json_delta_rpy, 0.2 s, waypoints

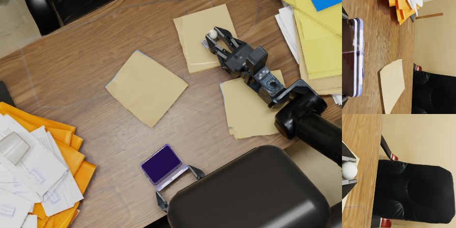R 451 -241 62, 96 24 -11, 25 -97 2, 25. L 176 37 37, 94 15 -30, 16 -99 0, 97. Camera 159 48 1157, 14 -8 -99, -48 -88 0

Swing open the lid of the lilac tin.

{"right": {"position": {"x": 1.4, "y": 2.1, "z": -7.9}, "rotation": {"roll": 0.2, "pitch": -0.5, "yaw": 0.1}, "grip": 0.11}, "left": {"position": {"x": -0.2, "y": -0.3, "z": 0.1}, "grip": 0.85}}
